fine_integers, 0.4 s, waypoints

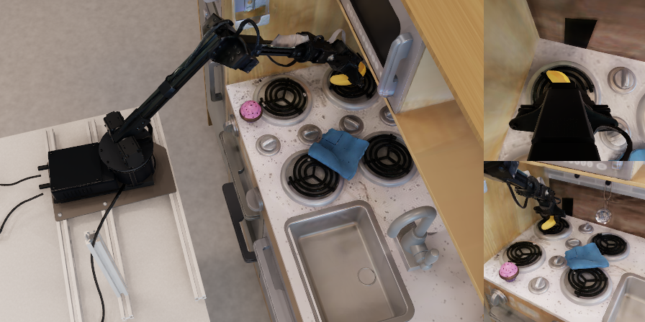R 504 158 52, 55 17 -82, 30 -95 0, 22. Camera 81 -606 1148, 11 48 -87, 98 -22 0
50363,15848,5229,-28809,-4401,-9075,2248

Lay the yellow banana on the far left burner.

50289,16063,3906,-28784,-4450,-9112,4316
